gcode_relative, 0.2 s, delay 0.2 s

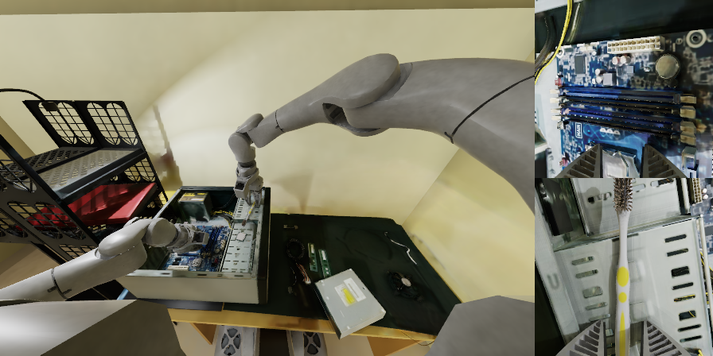R 410 83 189, 18 -5 -98, 28 96 0, 31. L 308 325 49, 49 -3 -87, -87 5 -50, 34. Base. Camera -116 23 676, 84 -1 -55, -1 -100 0

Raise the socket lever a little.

T1 G91 G1 X0.0 Y0.0 Z0.0 A0.0 B0.0 C0.0 S30.4
T2 G91 G1 X0.8 Y-0.6 Z-3.1 A0.0 B0.0 C0.0 S34.8
